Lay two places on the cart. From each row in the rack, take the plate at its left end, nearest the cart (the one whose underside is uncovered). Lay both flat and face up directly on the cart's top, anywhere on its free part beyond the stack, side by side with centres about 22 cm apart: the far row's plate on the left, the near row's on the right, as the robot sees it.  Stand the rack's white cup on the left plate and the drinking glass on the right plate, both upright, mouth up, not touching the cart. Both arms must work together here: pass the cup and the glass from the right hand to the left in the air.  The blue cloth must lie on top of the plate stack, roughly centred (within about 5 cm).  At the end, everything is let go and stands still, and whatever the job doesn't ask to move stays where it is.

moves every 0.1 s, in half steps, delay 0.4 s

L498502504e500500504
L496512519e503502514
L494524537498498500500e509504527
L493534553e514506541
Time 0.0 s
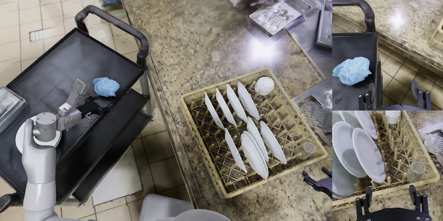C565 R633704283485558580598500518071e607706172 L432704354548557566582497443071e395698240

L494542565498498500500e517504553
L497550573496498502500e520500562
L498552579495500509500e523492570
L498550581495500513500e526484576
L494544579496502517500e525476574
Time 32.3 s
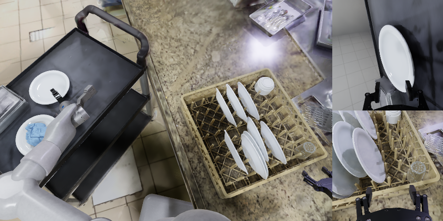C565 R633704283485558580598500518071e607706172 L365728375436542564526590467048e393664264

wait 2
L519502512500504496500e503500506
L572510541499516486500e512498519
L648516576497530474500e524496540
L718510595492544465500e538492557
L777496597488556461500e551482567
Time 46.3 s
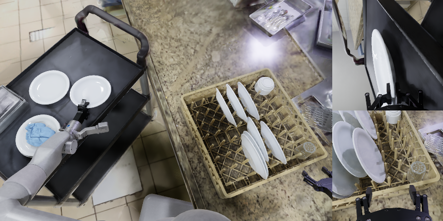C565 R633704283485558580598500518071e607706172 L400739368509540591497592460008e386661248

L498504498
L498504498
hold
hold
hold
L500502498500500500540
L500502498500500500540
L500502498500500500533
L500502498498500500513
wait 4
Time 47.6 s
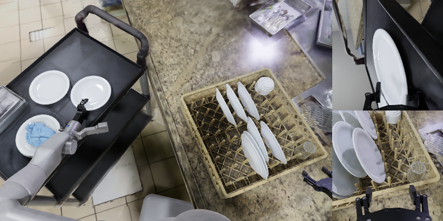C565 R633704283485558580598500518071e607706172 L400739368509540591497592460048e386661248

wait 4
L498500480
L499498466
L498496464
L501494472
L502494484
L503478488
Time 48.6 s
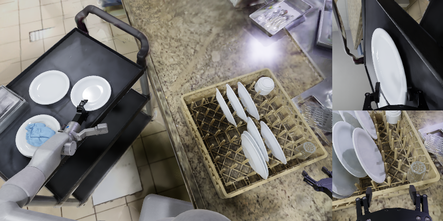C565 R633704283485558580598500518071e607706172 L399739365509541591496591459048e385661245

L503462488
L502464496
L505476506506500497500
L507488507
L507488507
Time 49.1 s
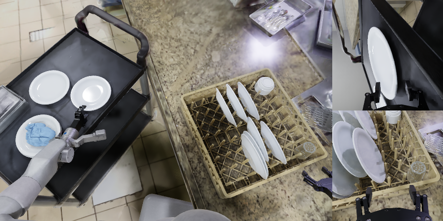C565 R633704283485558580598500518071e607706172 L398738358509543590496590457048e384660238

L507490507
L507490507
L505490506
L504494504
L502496502
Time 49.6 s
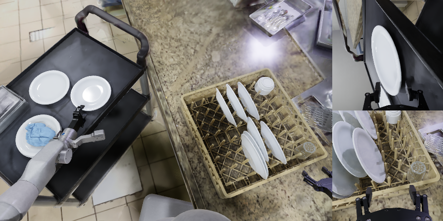C565 R633704283485558580598500518071e607706172 L398736358509542591497591459048e383660235

hold
hold
hold
hold
R501500506e500502504
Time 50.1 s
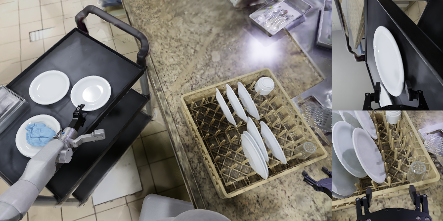C565 R633704283485558580598500518071e607707173 L399735358509540591497591460048e383660235

R504502522505502506500e504508516
R510504545511504511500e505516532
R513504569514504517500e509522547
R513506589516506521500e512524565
R513504609516506521500e514524579
R506504624516506523500e515520591
R502500639514506523500e516512601
R496500645510506521500e517502607
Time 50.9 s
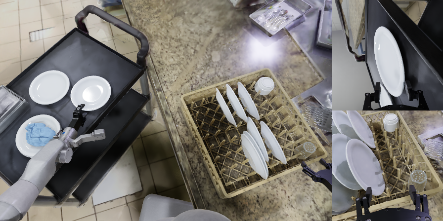C565 R635706296482549585598509515071e609710182 L399735358509540591497591460048e383660235

R490494648508508517500e517492611
R488490646503508514500e517482609
R489490638499510510500e515472607
R494484625499512506500e514462599
R497480611496510502500e513456589
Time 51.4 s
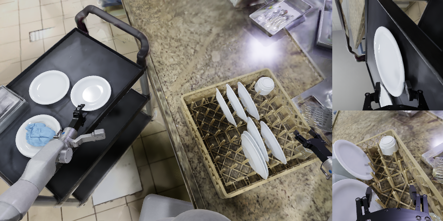C565 R636709330481538590596527509071e613711205 L399735358509540591497591460048e383660235

R505480594494512497500e512452579
R512476577495512494500e508454565
R514478557496510496500e505460552
R514482541496510496500e504468538
R509484525498506496500e502480522
